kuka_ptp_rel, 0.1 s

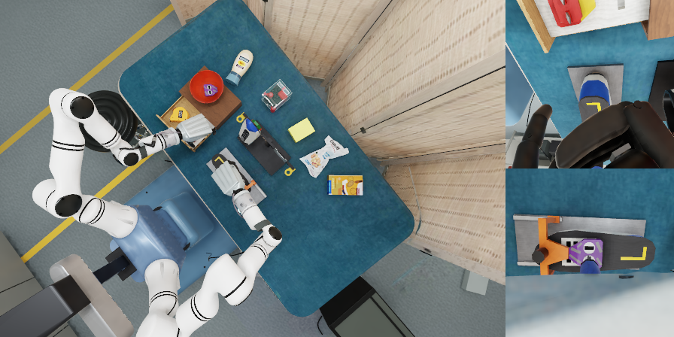R joints 102 -75 -36 -75 -98 70 19, 373 7 201, -12 1 -99, -6 100 2, 21, tips -30 84 133, -35 119 133, -30 80 72, -46 83 66, -64 89 60. L joints -63 -63 -3 -126 13 66 42, 381 191 156, -12 -48 -87, 99 -11 -8, 83, tips 36 54 139, 38 150 135, 32 81 71, 49 85 65, 65 90 57. Camera 438 -59 1235, 2 3 -100, 78 -63 -1

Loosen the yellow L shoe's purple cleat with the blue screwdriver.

R: PTP_REL {A1 0.47, A2 1.77, A3 1.35, A4 -6.77, A5 5.67, A6 -2.77, A7 -5.60}
R: GRIP(0.0)
L: GRIP(87.5)
